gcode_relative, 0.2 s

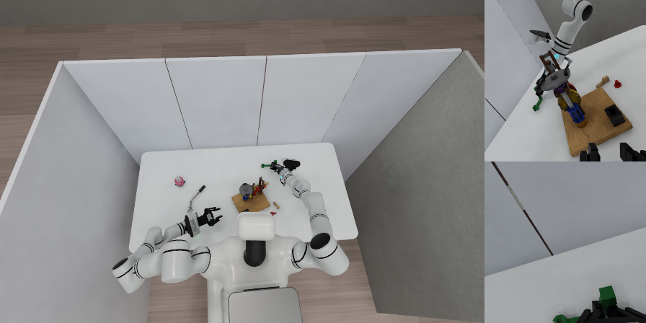R 577 -186 31, 75 25 -61, 3 -94 -35, 10. L 268 135 108, 46 -78 -43, -85 -26 -46, 32. Camera -120 43 1356, 48 -3 -88, -4 -100 1

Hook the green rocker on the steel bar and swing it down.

T1 G91 G1 X0.6 Y-0.5 Z0.5 A0.0 B0.0 C0.0 S0.0
T2 G91 G1 X0.0 Y0.0 Z0.0 A0.0 B0.0 C0.0 S31.5
